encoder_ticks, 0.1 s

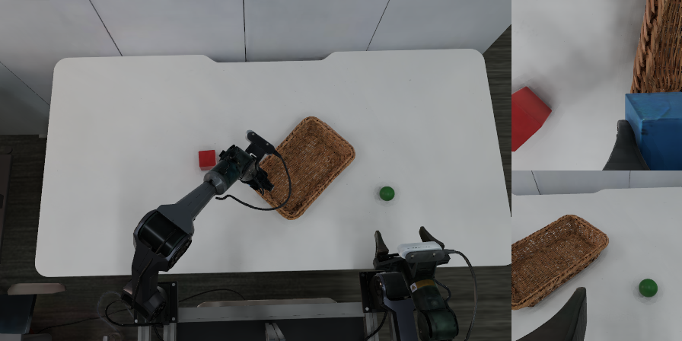R joints 2 0 -29 -1 62 2, 110 -304 285, 85 6 -52, 3 -100 -5, 99. L joints -40 113 -79 0 49 -1, 317 35 124, 12 -11 -99, -63 -78 1, 49. Camera 5 36 1336, 26 -1 -97, -6 -100 0
2075,2045,1724,2032,2757,2072,99,1590,3339,1153,2049,2611,2037,49

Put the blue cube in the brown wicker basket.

2075,2045,1724,2032,2757,2072,99,1507,3418,1027,2051,2655,2058,20
